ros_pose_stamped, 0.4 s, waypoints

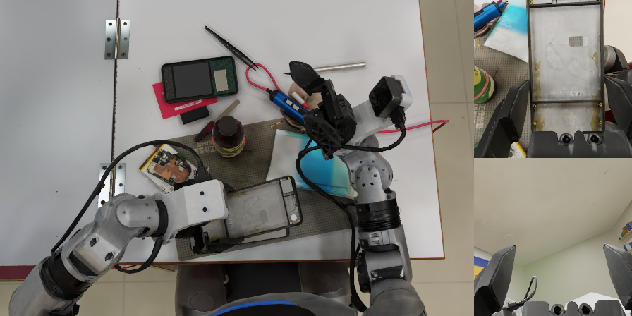R 312 -88 247, 29 53 80, 93 2 -36, 83. L 191 20 104, 1 -80 -60, -100 -6 7, 72. Camera 88 27 905, 22 -3 -97, -14 -99 0
right_pose: {position: {x: 0.3116, y: -0.0880, z: 0.2466}, orientation: {x: -0.310, y: -0.068, z: -0.628, w: 0.710}}
right_gripper: {position: 0.0833}
left_pose: {position: {x: 0.1913, y: 0.0197, z: 0.1036}, orientation: {x: 0.663, y: -0.601, z: 0.303, w: 0.328}}
left_gripper: {position: 0.0721}

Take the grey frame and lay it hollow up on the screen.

right_gripper: {position: 0.0840}
left_pose: {position: {x: 0.1879, y: 0.0284, z: 0.0398}, orientation: {x: 0.692, y: -0.657, z: 0.215, w: 0.208}}
left_gripper: {position: 0.0601}
